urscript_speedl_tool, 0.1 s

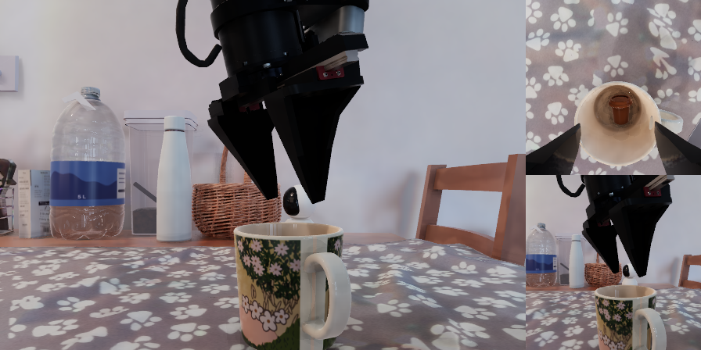R 19 3 268, 22 97 11, 49 -1 -87, 58. Camera 117, 0 -2 100, 100 0 0

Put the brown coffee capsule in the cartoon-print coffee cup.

speedl(in_tool([0.003, 0.000, -0.109, 0.03, 0.00, 0.01]), a=5)
rq_move(0)
